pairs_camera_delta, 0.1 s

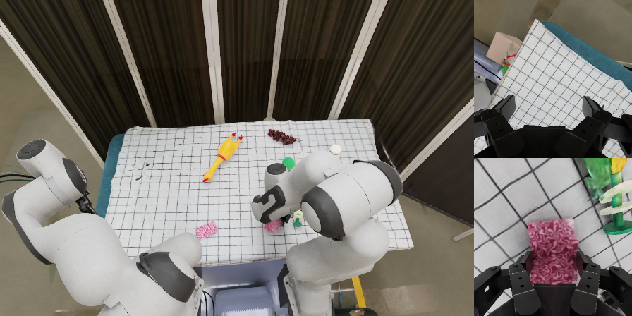R 166 267 1225, 9 70 71, 86 30 -41, 55. L -500 156 966, 1 55 84, -57 -69 45, 85. Camera 1210, 0 -54 -84

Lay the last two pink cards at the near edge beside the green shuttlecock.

R: position x=-4 y=-3 z=+9 rotation rx=+1.2 ry=+0.2 rz=-0.1 grip=+19 | L: position x=+0 y=+0 z=+0 rotation rx=+0.1 ry=+0.0 rz=+0.1 grip=+1
